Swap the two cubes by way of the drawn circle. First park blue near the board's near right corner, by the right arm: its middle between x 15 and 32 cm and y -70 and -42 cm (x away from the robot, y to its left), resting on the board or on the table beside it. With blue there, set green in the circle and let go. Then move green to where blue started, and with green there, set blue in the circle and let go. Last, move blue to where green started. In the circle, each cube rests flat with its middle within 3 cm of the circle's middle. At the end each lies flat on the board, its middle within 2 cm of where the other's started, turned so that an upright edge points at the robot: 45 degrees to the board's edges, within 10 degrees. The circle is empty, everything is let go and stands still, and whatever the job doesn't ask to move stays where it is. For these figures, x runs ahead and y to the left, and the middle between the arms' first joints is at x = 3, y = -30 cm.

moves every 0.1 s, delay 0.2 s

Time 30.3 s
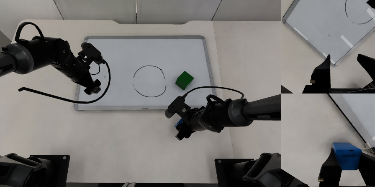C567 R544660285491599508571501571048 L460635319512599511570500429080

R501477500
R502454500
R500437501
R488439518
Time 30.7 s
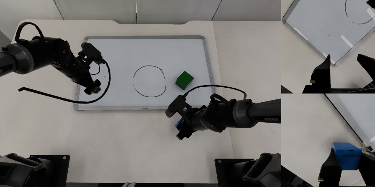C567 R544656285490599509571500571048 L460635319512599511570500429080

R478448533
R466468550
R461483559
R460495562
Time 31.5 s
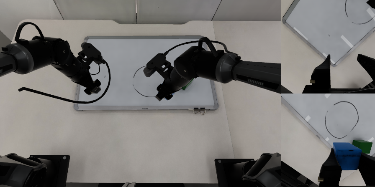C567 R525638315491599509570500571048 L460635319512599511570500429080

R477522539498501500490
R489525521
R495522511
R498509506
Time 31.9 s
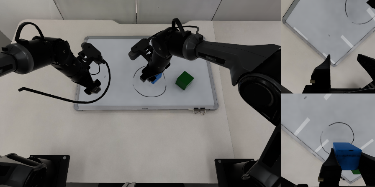C567 R515644331492599508570500571048 L460635319512599511570500429080

R498499507502501502490
R498494506502501502490
R499494505
R499494504
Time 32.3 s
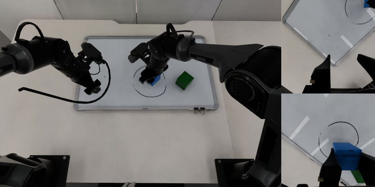C567 R514650332494600506571500571048 L460635319512599511570500429080

R499494504
R499494504
R499494504
R499494504
R499494504
R499495503
R499495503
R499495503
R498495503
R498495503
R499495503
R499495503
R499495503
R498495502
R498495502
R499495502
R499495502
R499496502
R499496502
R499495502
R498504503
R498513503
R498520502
R500526500
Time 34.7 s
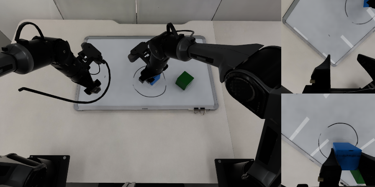C567 R514650333492599508571500570048 L460635319512599511570500429080

R502523498
R502518498
R502511498499500500533
R502507498499500500533
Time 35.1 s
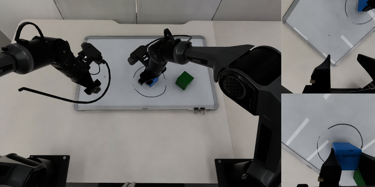C567 R513656333492599508571500570048 L460635319512599511570500429080

R502503498499500500526
R503501497499500499506
R503485497
R503469497
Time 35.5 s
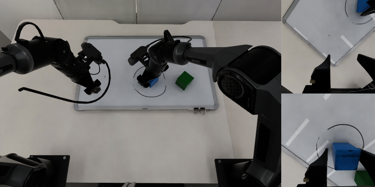C567 R513657334491599509571500570079 L460635319512599511570500429080

R503445497
R503428497
R514429485 L505492502500499500506
R525436472 L510483503500499500506
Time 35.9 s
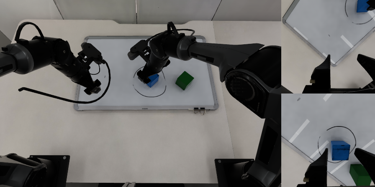C567 R513643335491599510572500570079 L460635319512599511570500429080

R541462455497499499500 L530482510
R553485445497498498500 L549484515
R559499440497498498500 L563491519
R559502442 L568496521
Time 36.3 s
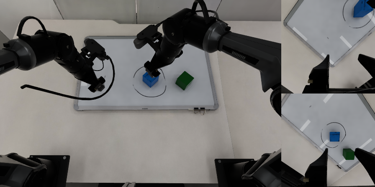C567 R524625323491599509572500570079 L468631321512599511571499429085

R558501444 L570498521
R557501444 L570499521
R547514454 L570500520
R537526463 L568501519
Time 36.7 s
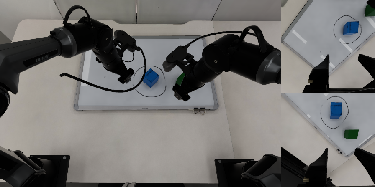C567 R544625303492599508572500570079 L492631328512599511571499429085

R521530479 L554513515
R509528490 L539525511
R502516497 L520527506
R500509499 L510523505
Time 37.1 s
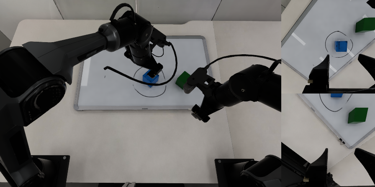C567 R553633294491599508571500570079 L511636333511599510571499429085

R501506497 L506510506
R501506496 L505501505503501498500
R502506496 L504498504503501499500
R502505496 L503498503
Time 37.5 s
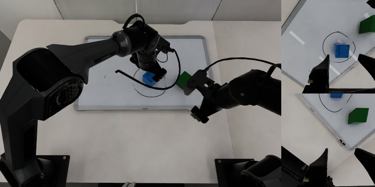C567 R553634295490599510571500570079 L513642333510599509571499430085

R502505496 L502498503
R501505496 L503498503
R501505496 L503498503
R501505496 L503498503
R501505496 L503498503
R501505496 L503498503
R501504496 L502498502
R501503497 L502498501
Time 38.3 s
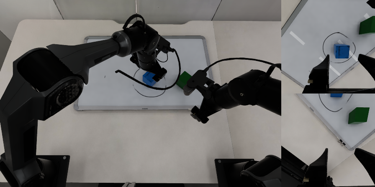C567 R553634294490599509571500570079 L513642334510599510571500430085

R501502498
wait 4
L503509501
L505519502
L505534502500501500500
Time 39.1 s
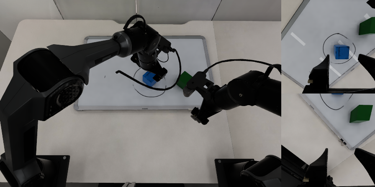C567 R553635294491599508571501571079 L514642334510599511570501429085

L505544501
L502539500
L501529499
L500515500500501500460
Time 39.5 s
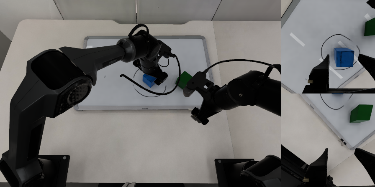C567 R554635294491599508571501571079 L515652334511599511570501429085

L501506501500500500460
L500503500499500500460
L500502500499500500460
L500502500499500500460
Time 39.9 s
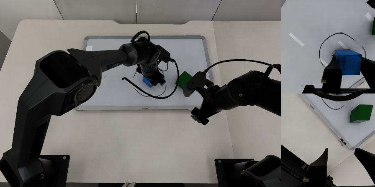C567 R554635294491599508571501571079 L515657334511599511570501429050

L500502500500500500460
L499502500500500500460
L500490500
L500477500
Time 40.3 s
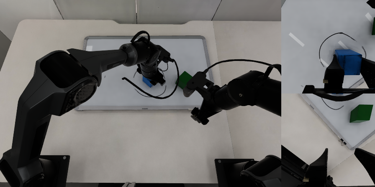C567 R554635294491599508571501571079 L516657334511599511570501429048

L493455496
L487436493
L464447481
L442469470
L428491463
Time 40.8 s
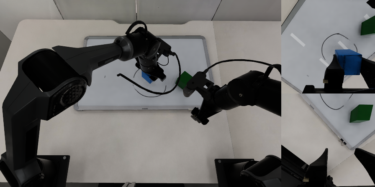C567 R554635294491599508571501571079 L512640332512599513570501428048

L427499463
L442510471
L455521478501499498490
L476526489
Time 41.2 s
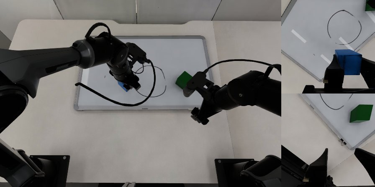C567 R554635294491599508571501571079 L487639319509599510570501428048

L490525496
L499514502
L501507503
L500503501
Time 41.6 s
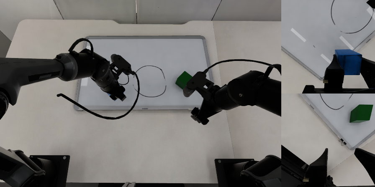C567 R554635294491599508571501571079 L481647316510599512570501428048

L500502500
L500502500
L499502500
L499502500
L499502500
L500502500
L500502500
hold
L499502500
L499502500
hold
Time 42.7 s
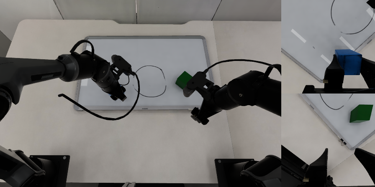C567 R554635294491599508571501571079 L481647316511599512570501428048

hold
hold
hold
hold
hold
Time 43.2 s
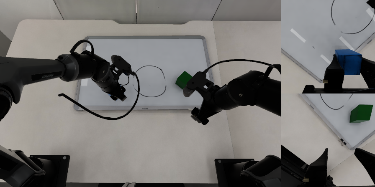C567 R554635294491599508571501571079 L481648316511599511570500429048

hold
L501509500
L501517500
L501523500
L501524500
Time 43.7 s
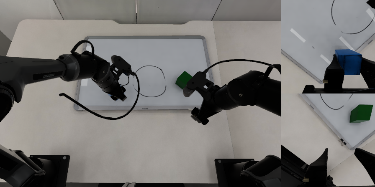C567 R554635294491599508571501571079 L481649316511599511570500429048

L501519500
L501513500
L501506500500500500533
L500503500500500500533
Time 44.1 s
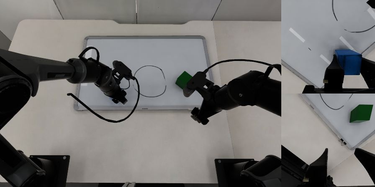C567 R554635294491599508571501571079 L481657316511599511570500429048

L500501499500500500527
L500497499500500500508
L498484497
L496471495
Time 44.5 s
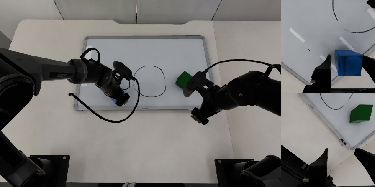C567 R554635294491599508571501571079 L481657317511599512570500429079

L494457492
L491450490
L492455491
L493462494
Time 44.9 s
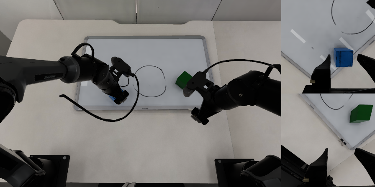C567 R554635294491599508571501571079 L481648316513598513570500429079

L495478496
L496488498
L497494499
L498496500
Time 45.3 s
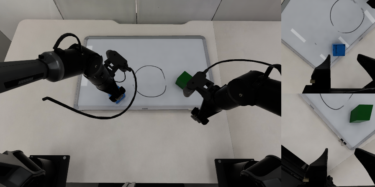C567 R554635294491599508571501571079 L479638314512599511570499429079

L498496500
L498496501
L498496501
L499495500
L499496500
L498496500
L498496501
L498496501
L499496500
L499496500
L499496500
L498496501
L498495501
L499496501
L499496500
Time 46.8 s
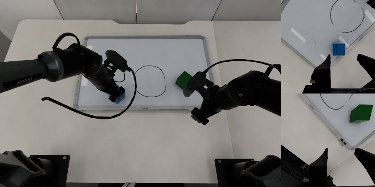C567 R554635294491599508571501571079 L479637313512599511571499429079

L499497500
L499497500
L499497500
L499497500
L499497500
L499498501
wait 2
